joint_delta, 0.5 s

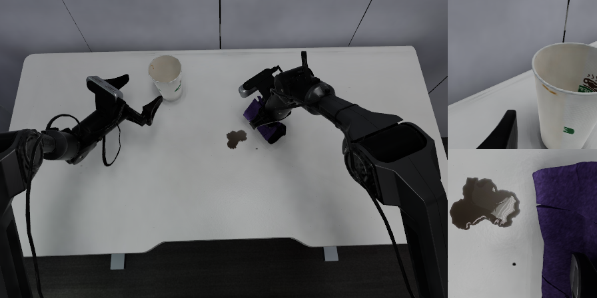R joints 22 147 -107 1 43 -14, 477 -112 75, 15 9 -98, 57 -82 1, 17. L joints 6 146 -74 47 -62 -16, 537 207 130, 77 -58 -25, -60 -80 2, 99. Camera 88 17 858, 36 -1 -93, -3 -100 0

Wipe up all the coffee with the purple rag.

R505504468501522533483 L500500500500500500501
